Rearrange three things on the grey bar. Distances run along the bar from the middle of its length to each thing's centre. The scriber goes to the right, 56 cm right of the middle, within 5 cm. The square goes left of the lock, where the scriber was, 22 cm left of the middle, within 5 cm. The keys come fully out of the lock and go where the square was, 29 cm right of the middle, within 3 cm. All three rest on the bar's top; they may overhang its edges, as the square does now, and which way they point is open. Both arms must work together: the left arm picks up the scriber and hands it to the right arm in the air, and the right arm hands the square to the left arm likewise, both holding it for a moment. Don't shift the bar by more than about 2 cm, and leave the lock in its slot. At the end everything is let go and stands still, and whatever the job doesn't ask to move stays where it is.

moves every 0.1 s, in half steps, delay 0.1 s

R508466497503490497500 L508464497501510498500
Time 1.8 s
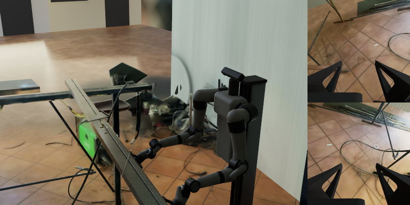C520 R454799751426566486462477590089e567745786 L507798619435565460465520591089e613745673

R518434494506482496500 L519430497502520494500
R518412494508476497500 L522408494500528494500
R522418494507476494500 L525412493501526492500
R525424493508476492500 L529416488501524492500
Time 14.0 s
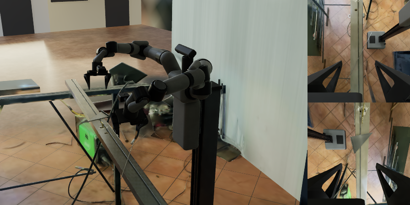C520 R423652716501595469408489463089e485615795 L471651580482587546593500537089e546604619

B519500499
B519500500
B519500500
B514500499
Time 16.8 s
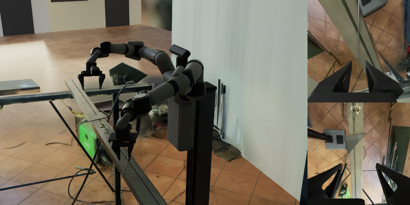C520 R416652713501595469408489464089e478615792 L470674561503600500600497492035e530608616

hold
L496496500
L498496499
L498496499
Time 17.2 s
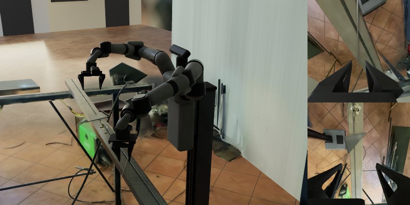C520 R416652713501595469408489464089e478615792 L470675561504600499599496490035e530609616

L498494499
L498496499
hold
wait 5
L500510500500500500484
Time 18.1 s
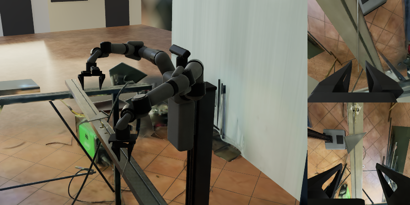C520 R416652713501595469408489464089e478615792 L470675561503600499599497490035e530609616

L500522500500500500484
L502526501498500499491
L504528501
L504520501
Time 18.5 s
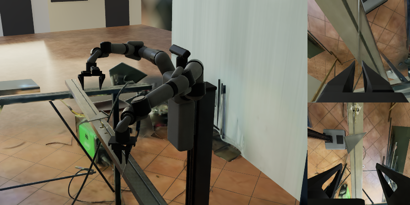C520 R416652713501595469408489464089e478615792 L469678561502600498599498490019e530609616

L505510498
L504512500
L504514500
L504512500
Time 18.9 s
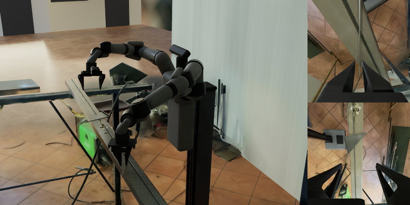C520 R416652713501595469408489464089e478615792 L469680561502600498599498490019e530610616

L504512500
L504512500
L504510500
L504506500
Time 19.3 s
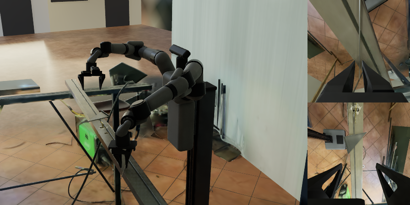C520 R416652713501595469408489464089e478615792 L469682561502600498599498490019e530610616

L504502500
L504502500
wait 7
L500500500500500500495
L500502500500500500495
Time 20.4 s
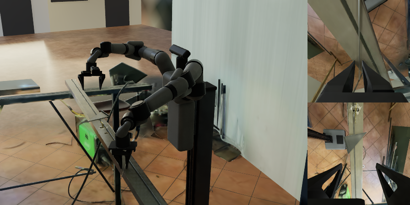C520 R416652713501595469408489464089e478615792 L470683561502600498599497490018e530610616

L500500500501500498483
L503500499501500498486
L505500498
L505500498
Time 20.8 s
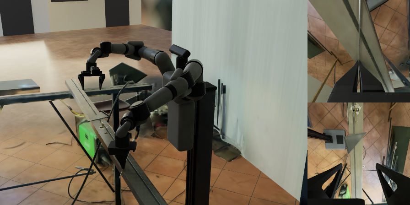C520 R416652713501595469408489464089e478615792 L469683561501600498599499490002e530611616

L505500498
L505500498
R501500492503500499460 L499474513
R505504483504500500460 L494448526
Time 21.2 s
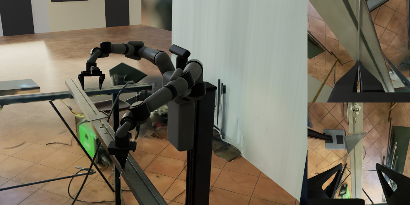C520 R416652713501595469407489464083e477616792 L469683561502600498599498490002e530610616

R509506478506500500460 L484430537
R509502476506500500481 L471428547498496516499
R510498474506498500500e489486479 L471444559496492522499
R510500474506498500500e492482477 L469454563498494523499
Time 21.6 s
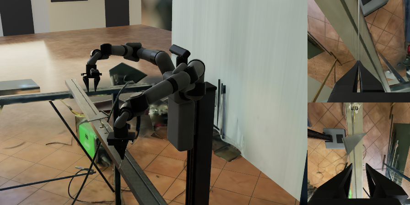C520 R416655710501596473407491464035e475617790 L468676569502600498600498492002e535605618

R505494476506500502500 L465460564496492526499
R499490476505502504500 L463470567497490531499
R504498478506500500500 L469478569497492529499
R509504478507500498500 L468476567497490529499
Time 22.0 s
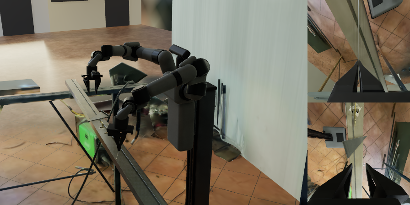C520 R418655705500597477407492464035e473615786 L463674582488599495599512497002e545598622

R507500477506500500500e495478474 L467474569495490528499
R505498476506500500500e497472473 L468478571495490528499
R502494477506500502500 L466478571497490529499e538490508
R502490473505500504500 L466478571497490529499e532494506
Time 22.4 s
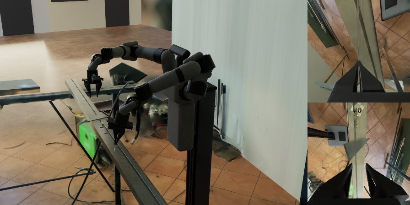C520 R420658701502598482407496463035e471613781 L458673596473596491596527505002e552595624

R504498478506500502500 L468476567495492528499
R506504479506500500500 L469480569495492528499
R506502479508500501500e499472470 L468478571495490528499
R507500477506500500500e502468467 L471482570496492526499
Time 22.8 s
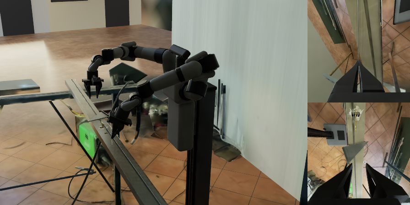C520 R420659697501599486407496463035e468612777 L452672608458590487589543511002e555594625

R504492474506500502500 L470484572496492526499
R500488472505500504500 L471484575496490526499
R505500476506500500500 L471484575497492525499
R509504478507500498500 L466480577496494526499
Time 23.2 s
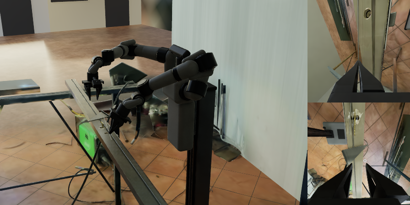C520 R421659692500600490407496463035e468609771 L448672621446582481580557517002e553593626

R506502479506502500500e502474467 L469484574496492526499
R506500479506502500500e507468466 L474490573498494523499e451510488
R501492486 L481490548499498514499e466508489
R500488483502498505500 L486492537499496513499
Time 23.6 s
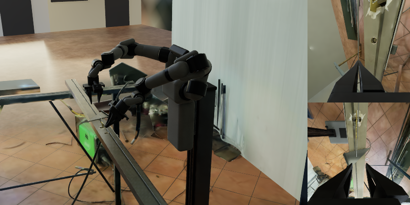C520 R423662689502600495407500464035e467606765 L443671634435572476570569519002e545594625

R501494487 L489490534497494514499
R500498489 L486488542497498514499
R498498493502502501500e507480481 L487488538498500510499
R496498494e510476480 L488486525498498510499
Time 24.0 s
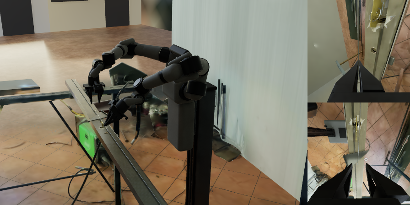C520 R423662687501600496407499463035e467605763 L441671639432568473565573521002e538596624

R499492491502500501500 L489484524498500510499e480512490
R501488487 L491486522499500508499e484514487
R501492492 L492486521499498508499
R500496494502500501500 L492484516499498508499
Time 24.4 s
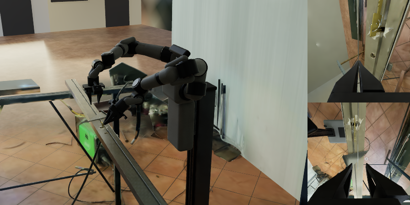C520 R423662686500600497407499464035e468603760 L440671643430565471561576522002e534599622

R500496496 L492484521499500508499
R501496498e508484490 L495484513498500506499
R499494502e508484495 L496486511e496504494
R498490499 L497484507e500502496
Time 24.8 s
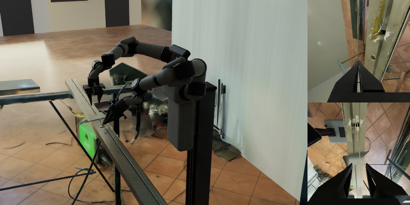C520 R424663685501600499407501464035e468602759 L439671645429564470560577522002e531601622

R498490495 L498486506
R498492495 L497486501
R499494497 L497484503
R497494501 L499488502
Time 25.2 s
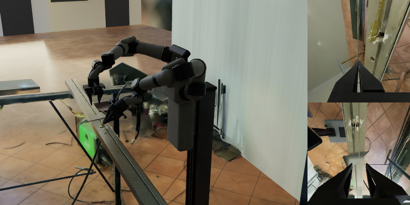C520 R424662685501600499407500464035e469602759 L439672646429564471560577522002e531601621

R497496501 L499488502
L498490499
L498492499
L498494499
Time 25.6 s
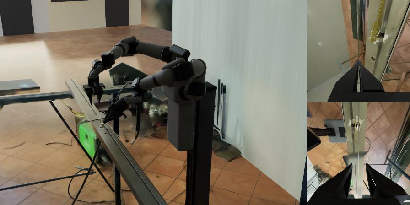C520 R424662685501600498407500464035e469602759 L439671646428563471559578522002e531601621

L498494499
L500496500
L500496500
L500496500
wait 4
R501512498500500500492
R500526500500500500492
R504532501501500498494
R507532503
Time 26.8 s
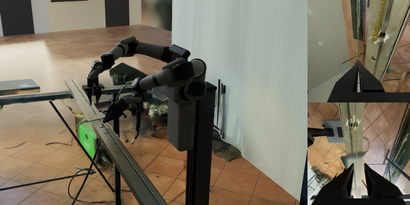C520 R422664685499600498407498464027e468602759 L439671646428563471559578522002e531601621

R506524500
R505518498
R507518498
R509520499
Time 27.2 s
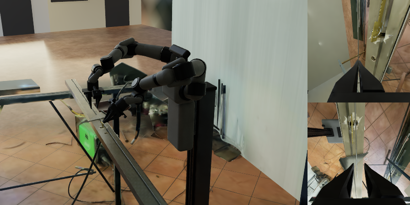C520 R422668685499600498407499464027e467604759 L439671646428563471559578522002e531601621

R508520501
R506516500
R506510500503500499473
R506504500503500499473
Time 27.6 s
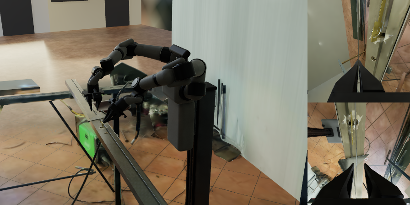C520 R422671685500600498407499464020e466605759 L439671646428563471559578522002e531601621

R506502500501500498486
R504502500
R504500500
R504500500
R504498500
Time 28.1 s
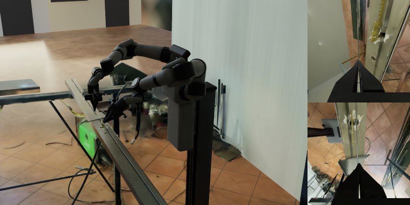C520 R423671685500600498407499464000e466606759 L439671646428563470559578522002e531601621

hold
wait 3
R500498500500498500520
R500498500500498500520
R503498499500500500516
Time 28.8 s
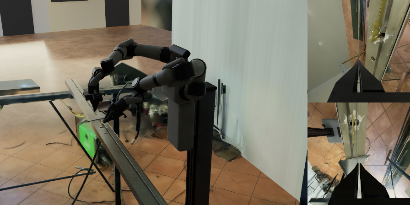C520 R423671685500600498407500464010e466606759 L439671646428563471559578522002e531601621

hold
R498496499
R497496501
R497496501
R499502502
R502508501
R502512501
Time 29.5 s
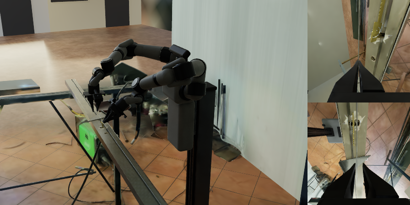C520 R423672684500600498407499464019e466606759 L439671646428563471559578522002e531601621

R506516502
R504510501500500500481
R504504501500500500481
R499498502500500500493
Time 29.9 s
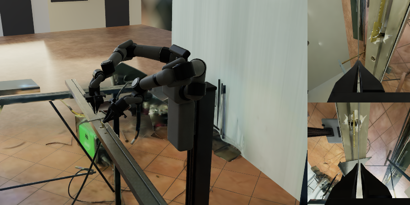C520 R424674684500600498407499463005e465607759 L439671646428563471559578522002e531601621

hold
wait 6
L500498500500500500522
L500498500500500500522
L500498500500500500517
